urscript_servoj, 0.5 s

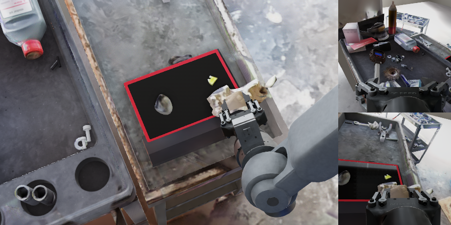R joints -164 -61 61 121 95 31 78, 404 -181 -97, 75 -7 -65, 12 -96 24, 39. L joints 143 -53 -112 -121 -53 35 52, 291 455 174, 73 -33 -59, -38 -92 5, 102. Camera 79 25 865, 31 -6 -95, -18 -98 0
servoj([-2.8636, -1.0584, 1.0640, 2.1155, 1.6523, 0.5489, 1.3614]) # right
rq_move(158) # right
servoj([2.5007, -0.9316, -1.9566, -2.1194, -0.9286, 0.6044, 0.9147]) # left
rq_move(0) # left

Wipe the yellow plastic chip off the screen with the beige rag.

servoj([-2.8372, -1.0944, 1.0600, 2.0787, 1.7156, 0.5518, 1.3193]) # right
rq_move(255) # right
